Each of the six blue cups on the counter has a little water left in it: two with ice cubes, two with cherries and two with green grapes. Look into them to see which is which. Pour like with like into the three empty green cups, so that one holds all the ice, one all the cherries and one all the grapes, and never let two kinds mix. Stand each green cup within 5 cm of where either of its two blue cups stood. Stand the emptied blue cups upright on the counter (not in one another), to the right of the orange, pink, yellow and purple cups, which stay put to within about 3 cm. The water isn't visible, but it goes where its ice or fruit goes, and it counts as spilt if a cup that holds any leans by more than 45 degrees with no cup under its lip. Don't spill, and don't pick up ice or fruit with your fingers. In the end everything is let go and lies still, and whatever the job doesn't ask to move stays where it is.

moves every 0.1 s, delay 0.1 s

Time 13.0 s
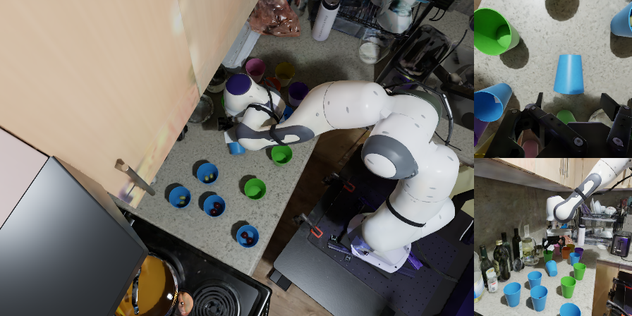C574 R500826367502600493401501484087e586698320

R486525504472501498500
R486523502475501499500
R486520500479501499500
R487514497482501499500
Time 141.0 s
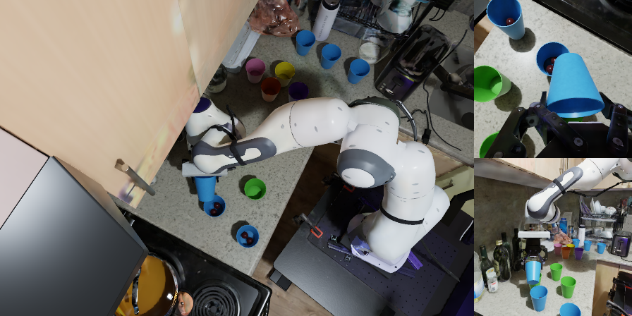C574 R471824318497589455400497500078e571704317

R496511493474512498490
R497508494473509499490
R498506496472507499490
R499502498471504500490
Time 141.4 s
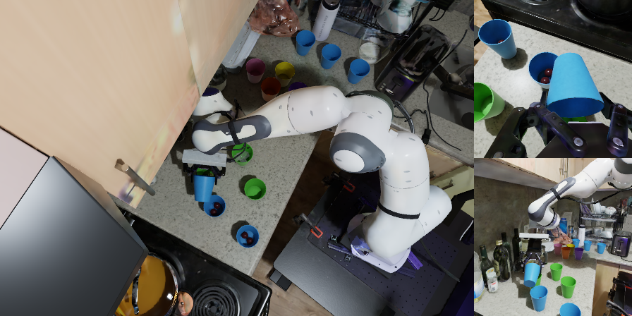C574 R470827317491575435401497511078e571712326

R499500500471502500490
R499497501471501501490
R499496501470500501490
R500495501470500501490e500558534
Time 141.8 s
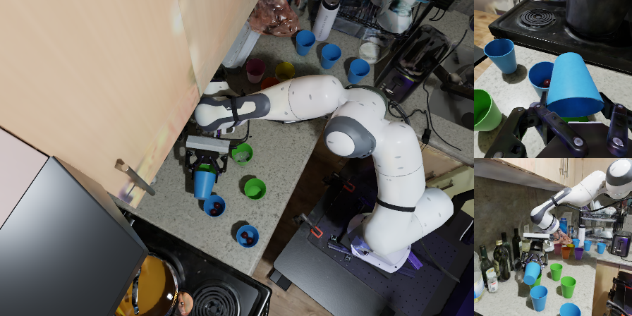C574 R470827319487555417401497514078e571724336

R500495502470499500490
R500495502470499500490
R500496503470499500490
R500497503471499500490
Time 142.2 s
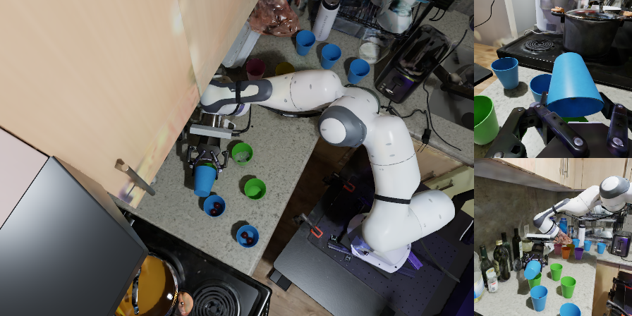C574 R470825321486530406401498514078e572739344

R500498503472499500490
R500499501476498500490
R500500500480498499490
R501501498487497497490
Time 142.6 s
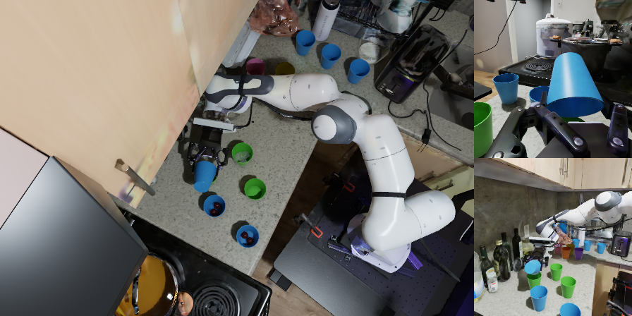C574 R470824323484506401401496516078e572753348

R501501496492497496490
R502500495496497495490
R503499493497496494490
R505499492498496493490
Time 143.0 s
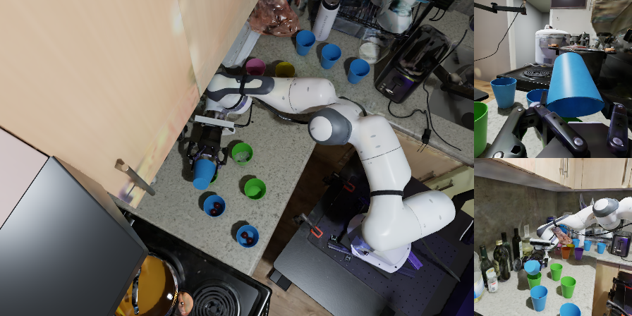C574 R469824324483500401402494517078e571760348

R505501491498496493490
R504503492499497493490
R503504494499497495490
R502504497500498496490
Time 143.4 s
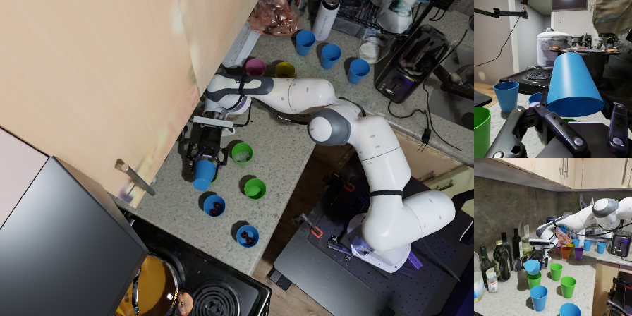C574 R470823322486499401401499514078e571760348

R502503500
R501502502
R501500502
hold
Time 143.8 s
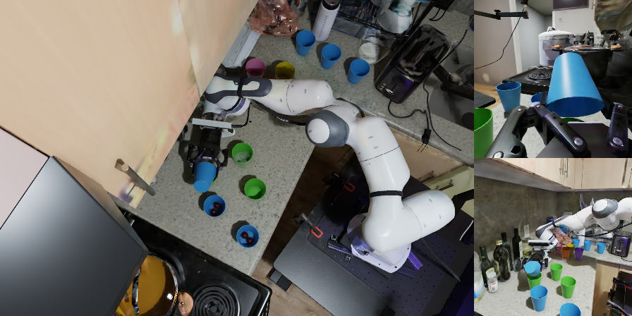C574 R470824322487499401401502513078e570760347

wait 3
R500498498505500500490
R500498496510500500490
R500498494518500498490
R501499491525500497490
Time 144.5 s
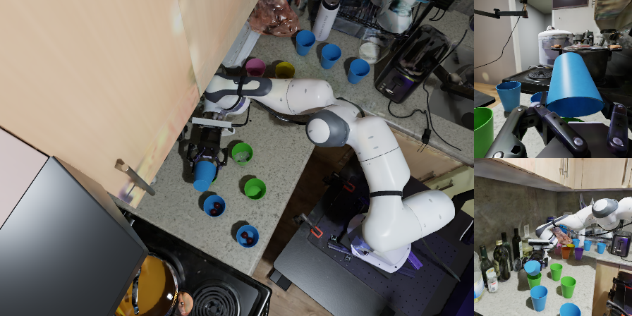C574 R469823322486502401401501514078e570757347

R508501494530499496490
R517502498533499496490
R529502510533500496490
R538503520531501496490
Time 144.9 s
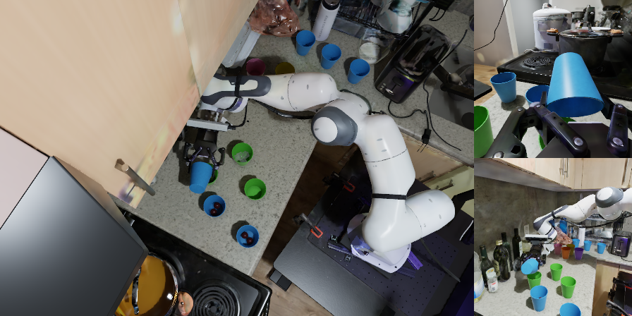C574 R467822322485527405401501516078e572742345

R546504528529501496490
R550505533527502497490
R551507535525502497490
R550508534524501498490e532448484
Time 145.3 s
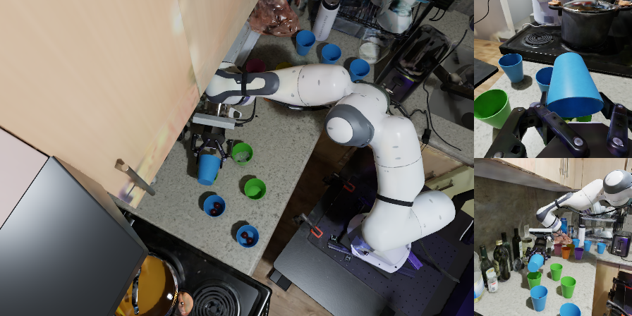C574 R477821333484549414402502520078e577726341

R548508533524500498490e529453482
R546506533524500498490
R544505532524500498490
R543502533523500497490
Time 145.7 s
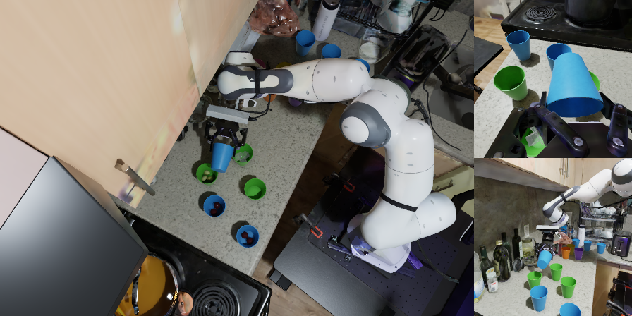C574 R488822344483565426403502524078e584715338

R543500534523499497490
R542498534523499497490
R541496535522499497490
R540495535522499497490
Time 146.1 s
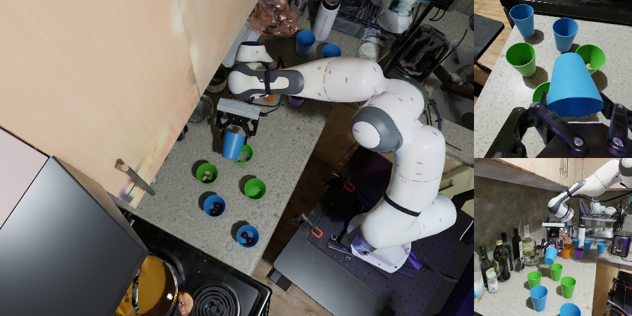C574 R497821356484578439404502527078e588707332

R540494536521499496490
R539494536521499496490
R539494536521499495490
R538493536521500495490
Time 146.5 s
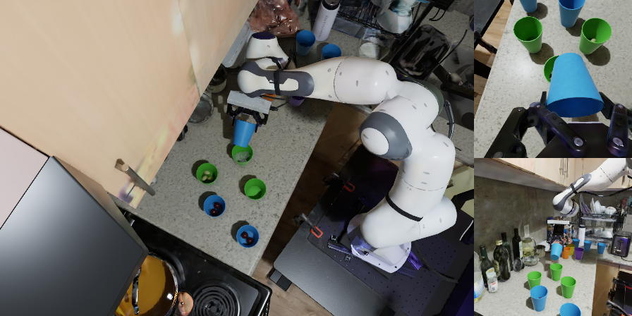C574 R507819368486587453404500529078e591701327

R538494535521500495490
R537494535520500495490
R537495535520500494490
R537496536520500494490
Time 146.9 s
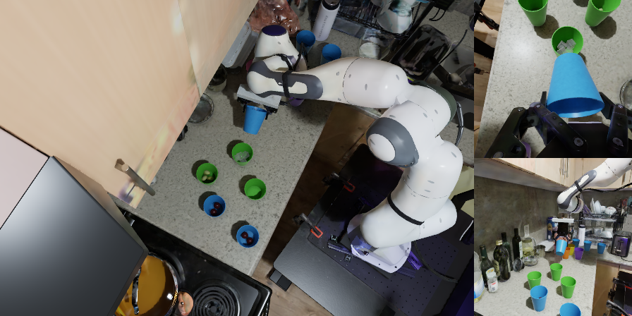C574 R516817380489594469405500532078e594696322

R536497536520500494490
R536498536520500494490
R535498535520500494490
R534498535520500493490
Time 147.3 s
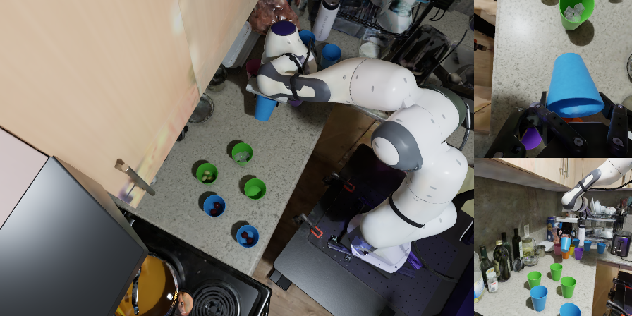C574 R526816393494599485407500536078e596694319

R533497534519500493490
R531497534519499493490
R530498535519499494490
R529498534519499494490
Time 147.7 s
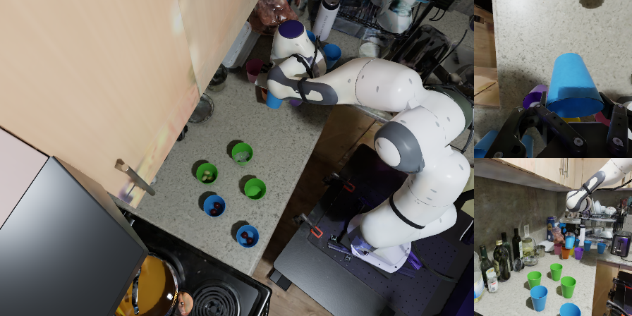C574 R537815405501600502408500539078e597693318

R528499534518499494490
R527499533518498493490
R525499533517498493490
R524500533517498493490
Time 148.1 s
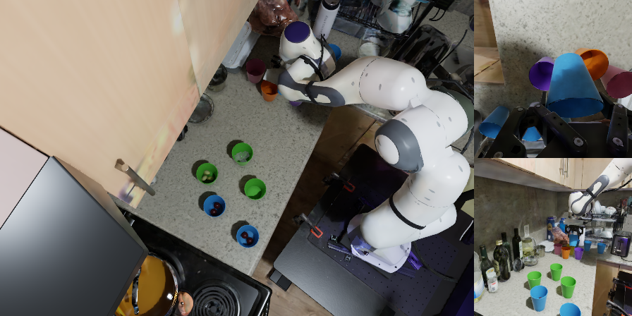C574 R548815417509598518409500542078e598693318

R522501534517498494490
R521504535517497494490
R519506535516497494490
R518508535515497494490
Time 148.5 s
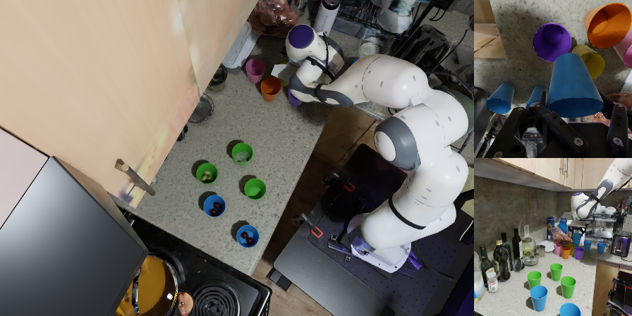C574 R558813429517593533411500546078e598694320

R517508536515497494490
R515508539514497494490
R514508540514497494490
R510514537511496495490
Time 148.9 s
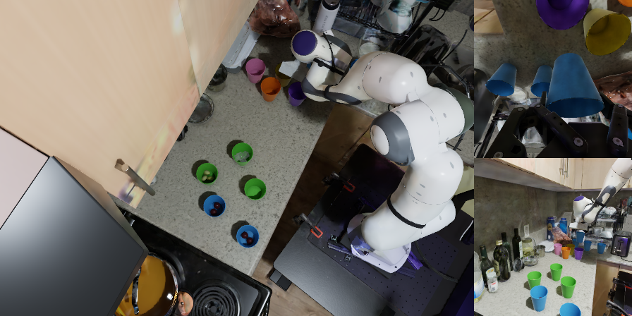C574 R568814439525586545413500549078e597696323

R506520533508495496490e496519525
R498532523505495498490e495522527
R492542515503494499490
R488550509501493501490
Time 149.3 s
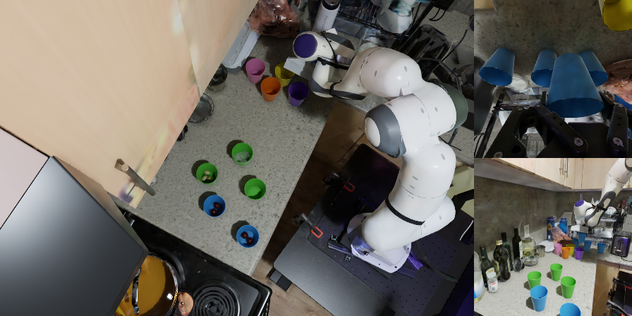C574 R574819446530581550414500551078e596700328

R486551505500493501490
R486542504500493501490
R485536503500493501490
R485530503500493501490
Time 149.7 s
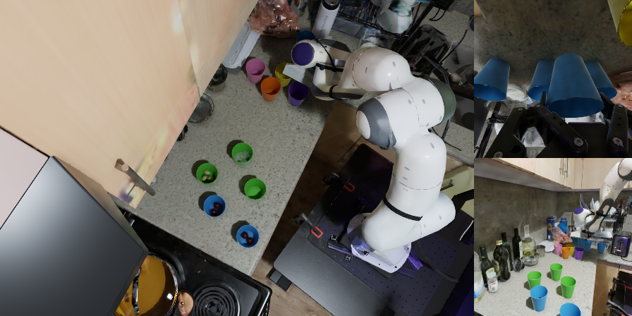C574 R574831447530581550414500551078e594706334

R484526502500493501490
R484524501500493501490
R484522500500493501490
R485520499500493501490
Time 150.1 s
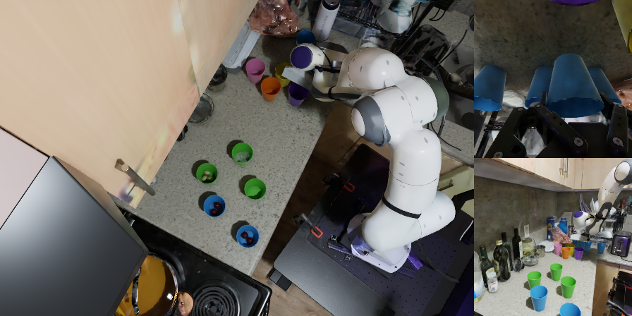C574 R574836448530581550414500551078e593709337

R485519499500493501490
R485518498500493501490
R485518498500492501490
R485516498500492501490
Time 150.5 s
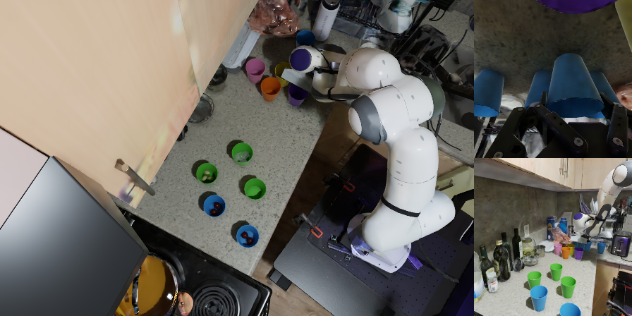C574 R574839448530581551414499551078e592711338

R485514497500493501490
R485511497499493501490
R485509497499493501490
R485508497499493501490
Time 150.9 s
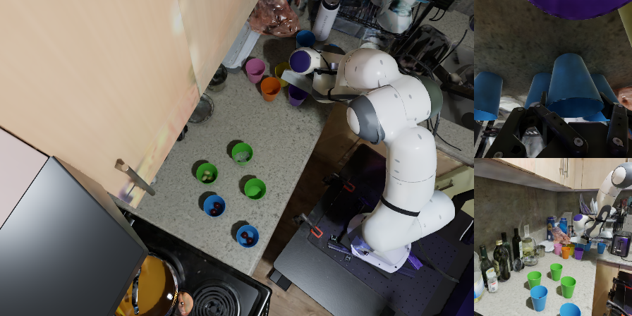C574 R574841448529581551414499551078e591712339

R485509497499493501490
R488508496499494500490
R492506497499496500490
R495503499
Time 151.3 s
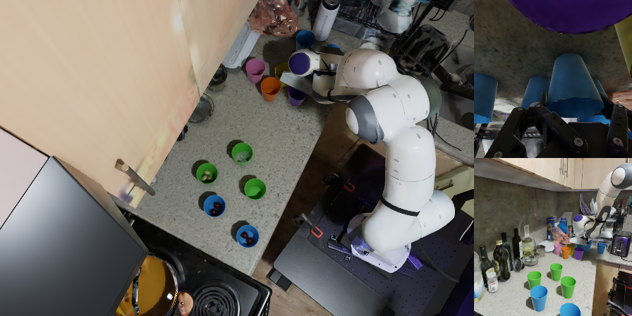C574 R571843448527581552412499547078e591713339

R498500500
hold
hold
hold
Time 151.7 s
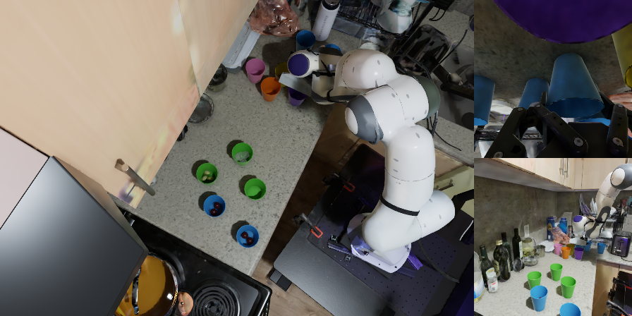C574 R570843448526581552411499546078e590713339

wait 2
R501500500500500500514
R501500500500499500509
R500499499500499500509
R500500499500500500505
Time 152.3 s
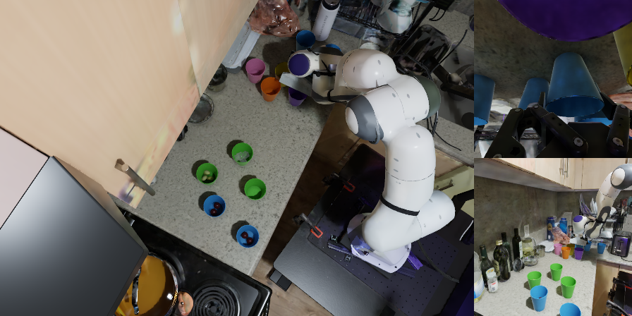C574 R570843448526581552411499545087e591713339

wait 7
R499490496
R498481494
R496467489
R496456485
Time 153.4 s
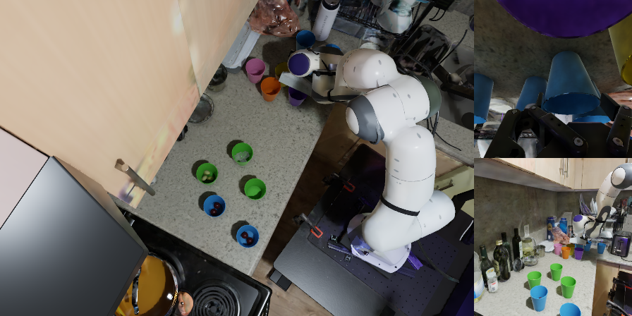C574 R568840448525581553411498545087e591711338

R496453477498500499500
R496453472
R493466463497499498500
R490479456497499498500
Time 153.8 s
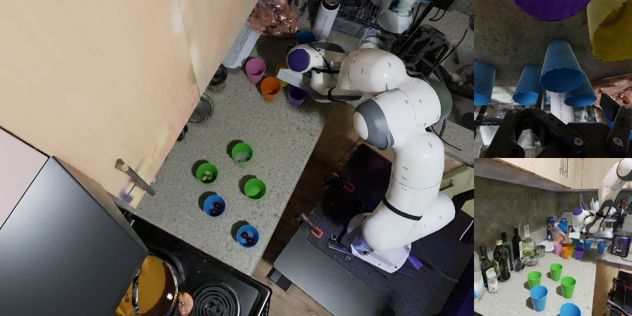C574 R564827445523581555410496543087e593704332

R487490449497498498500
R485496447498498498500
R483497447499498498500
R483496448500498498500
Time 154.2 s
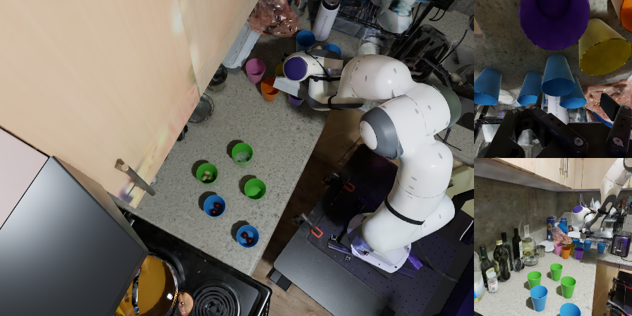C574 R558826432520582553408498539087e593699325

R483495450
R484494451501499498500
R484493452501499498500
R484493453502498498500
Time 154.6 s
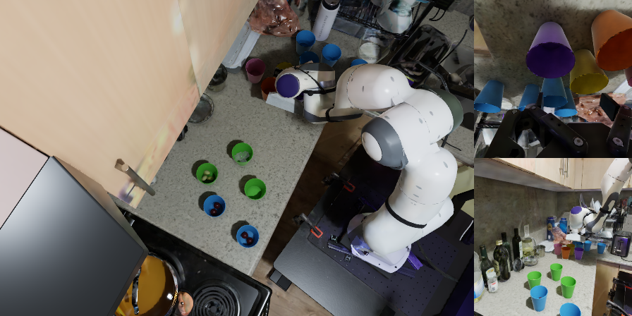C574 R550826418518582554406498535087e592695319

R484493454
R484493454502499499500
R484493454502499499500
R484492455502498499500
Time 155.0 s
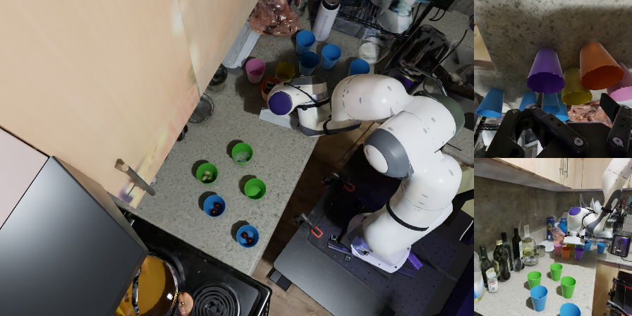C574 R542826405516582554405498531087e591692314

R485492455502498498500
R484492456502498499500
R484493456502499499500
R484493457502499499500
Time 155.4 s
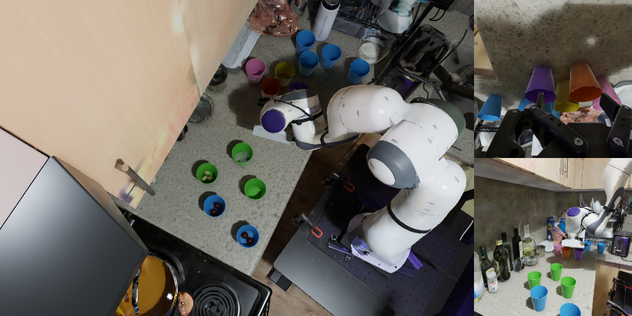C574 R535826392514582555404499526087e591690309

R484494457502499499500
R484494457502499499500
R484494456502499499500
R483494456501499499500
